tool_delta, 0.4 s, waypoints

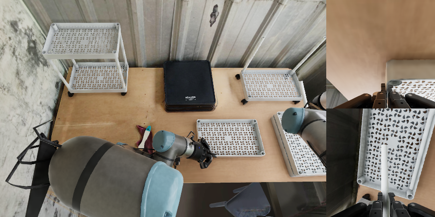R 616 721 374, 25 93 26, -94 30 -18, 12. L 235 865 223, 74 67 1, -1 0 100, 4. Camera 891, 2 88 47, 100 -2 0

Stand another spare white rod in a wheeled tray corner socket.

R433470497532436490488 L500500500500500500496
